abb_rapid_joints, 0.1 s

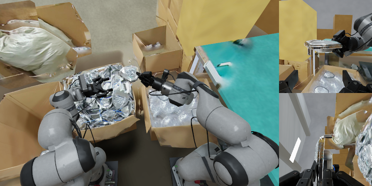R joints 27 -25 -10 -148 125 128 -47, 490 -6 835, 51 85 8, -1 10 -99, 15. L joints 35 -23 -16 -148 -92 86 124, 458 165 802, 32 -95 -3, -95 -32 2, 88. Camera -107 -7 1551, 54 0 -84, -5 -100 -3
T_ROB_R: MoveAbsJ [27.4,-24.7,-9.6,-147.8,124.9,127.7,-47.1], vmax, fine, tool0;
T_ROB_R: g_MoveTo 15.2;
T_ROB_L: MoveAbsJ [35.5,-23.1,-16.0,-148.1,-92.1,86.0,123.9], vmax, fine, tool0;
T_ROB_L: g_MoveTo 88.4;

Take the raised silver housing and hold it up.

T_ROB_R: MoveAbsJ [27.5,-24.2,-9.5,-147.7,124.9,127.7,-47.1], vmax, fine, tool0;
T_ROB_R: g_MoveTo 0.3;
T_ROB_L: MoveAbsJ [33.9,-21.5,-17.1,-147.9,-96.7,86.5,126.2], vmax, fine, tool0;
T_ROB_L: g_MoveTo 88.0;
